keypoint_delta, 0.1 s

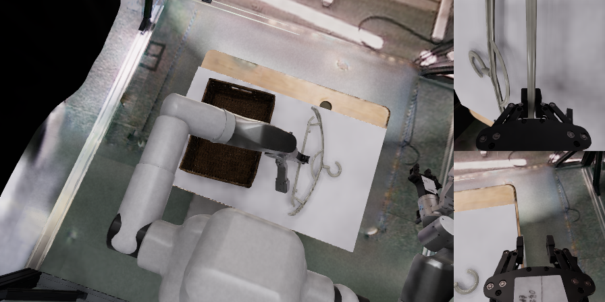R 607 934 129, 33 62 72, 90 3 -44, 30. L 274 1105 191, 49 87 -6, -83 48 28, 8. Camera 1159, 0 98 20, 100 0 0

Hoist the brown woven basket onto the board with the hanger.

R500500500496499502504500499 L499508501500499499487508503
